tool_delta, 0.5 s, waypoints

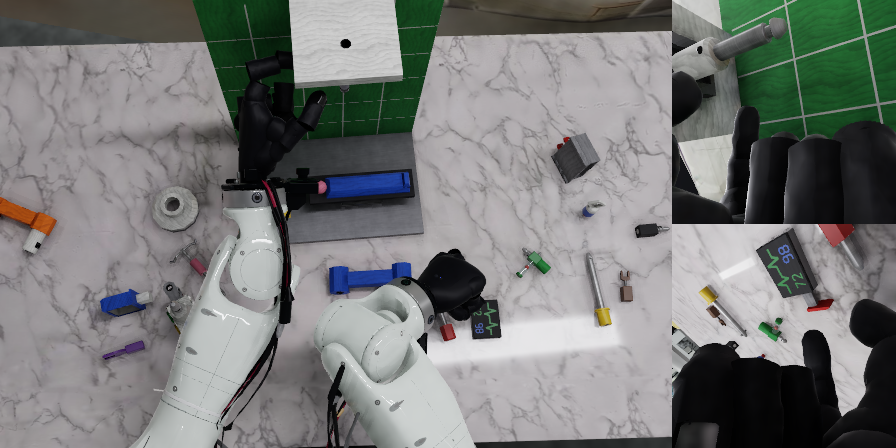R 166 1050 213, 3 100 6, -90 6 -44, 25, tips -15 -139 197, -4 -166 189, -30 -137 94, -13 -136 82, 2 -128 80. L -29 767 413, 81 -49 32, -36 1 93, 34, tips -36 145 187, -25 178 183, -29 139 85, -18 136 76, 1 130 70. Camera 1124, 0 96 29, 100 0 0

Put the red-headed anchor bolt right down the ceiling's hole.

R517509515495505511499 L501500500500500500504t501500500i501499500
